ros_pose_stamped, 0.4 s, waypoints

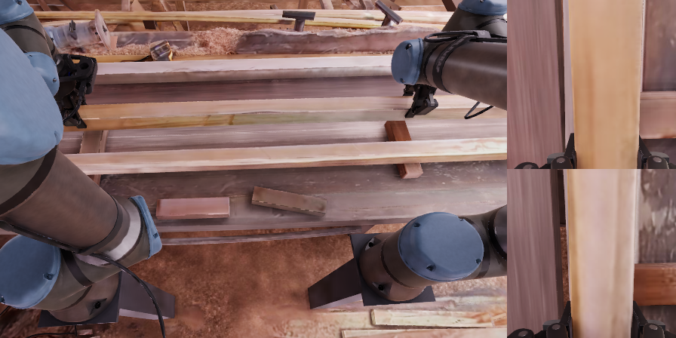R 395 -464 95, -1 -1 -100, -100 1 1, 48. L 399 390 93, -1 0 -100, -100 0 1, 47. Camera -111 0 757, 45 -5 -89, -6 -100 3
right_pose: {position: {x: 0.3954, y: -0.4641, z: 0.0951}, orientation: {x: 0.703, y: -0.711, z: -0.001, w: 0.006}}
right_gripper: {position: 0.0479}
left_pose: {position: {x: 0.3986, y: 0.3897, z: 0.0926}, orientation: {x: 0.706, y: -0.708, z: -0.004, w: 0.001}}
left_gripper: {position: 0.0468}

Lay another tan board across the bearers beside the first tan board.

right_pose: {position: {x: 0.3812, y: -0.4641, z: 0.0879}, orientation: {x: 0.707, y: -0.707, z: -0.001, w: -0.001}}
right_gripper: {position: 0.0079}
left_pose: {position: {x: 0.3821, y: 0.3888, z: 0.0864}, orientation: {x: 0.705, y: -0.709, z: -0.002, w: -0.001}}
left_gripper: {position: 0.0067}
